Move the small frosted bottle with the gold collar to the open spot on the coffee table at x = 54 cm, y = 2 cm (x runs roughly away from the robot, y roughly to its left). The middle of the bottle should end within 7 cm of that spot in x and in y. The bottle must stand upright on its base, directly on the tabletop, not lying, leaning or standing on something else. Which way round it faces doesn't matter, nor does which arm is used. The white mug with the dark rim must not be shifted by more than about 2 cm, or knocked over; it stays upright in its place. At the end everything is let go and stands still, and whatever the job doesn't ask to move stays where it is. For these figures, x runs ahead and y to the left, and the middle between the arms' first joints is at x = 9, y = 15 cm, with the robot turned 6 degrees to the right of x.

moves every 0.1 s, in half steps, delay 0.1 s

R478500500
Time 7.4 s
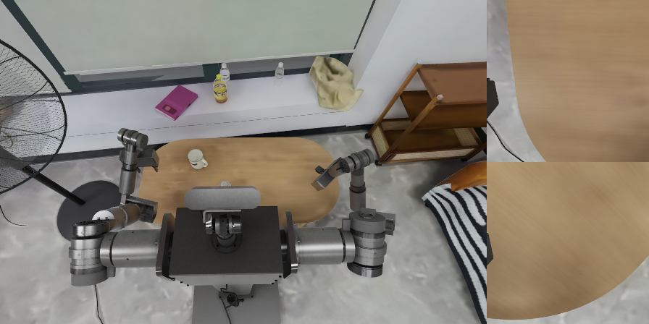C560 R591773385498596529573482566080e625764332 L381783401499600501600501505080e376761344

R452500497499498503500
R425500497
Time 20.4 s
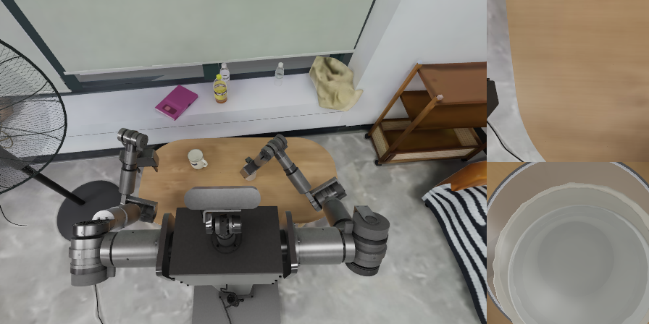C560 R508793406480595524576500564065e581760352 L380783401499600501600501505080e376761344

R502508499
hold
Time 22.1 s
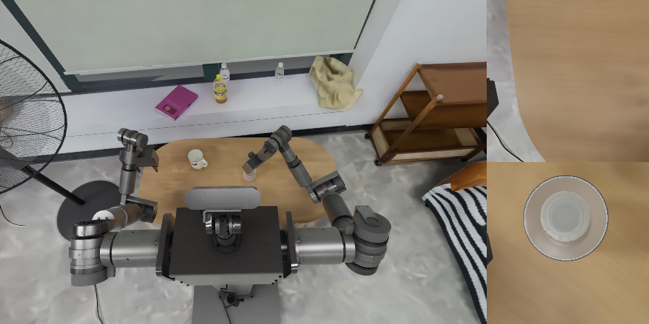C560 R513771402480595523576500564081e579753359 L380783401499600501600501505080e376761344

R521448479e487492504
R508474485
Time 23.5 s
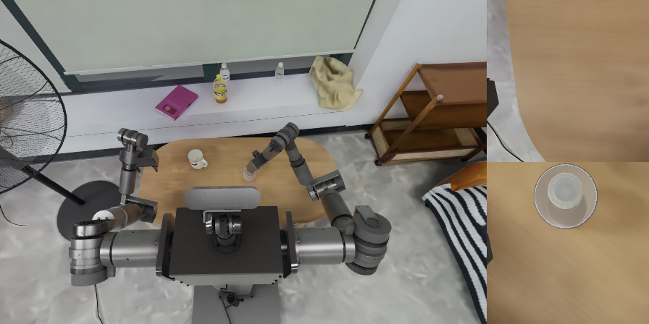C560 R516765399480595524576500564081e577752360 L380783401499600501600501505080e376761344

hold
hold
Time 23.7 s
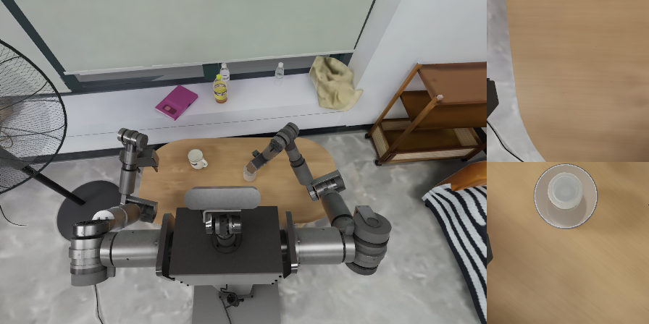C560 R516765399480595524576500564081e577752360 L380783401499600501600501505080e376761344

done
